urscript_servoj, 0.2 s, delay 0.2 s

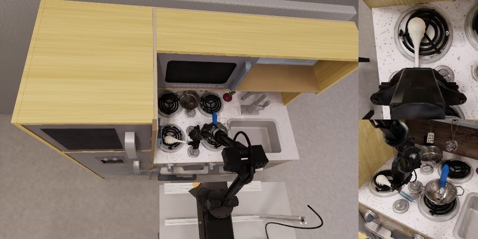R joints 3 15 42 40 34 -115, 259 64 124, 7 33 -94, 99 -12 3, 33. Camera -1 250 1005, 37 -14 -92, -5 -99 13
servoj([0.0570, 0.2597, 0.7266, 0.7033, 0.5860, -2.0076])
rq_move(107)

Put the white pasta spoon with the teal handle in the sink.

servoj([0.0872, 0.3320, 0.7252, 0.7933, 0.5294, -2.0727])
rq_move(110)
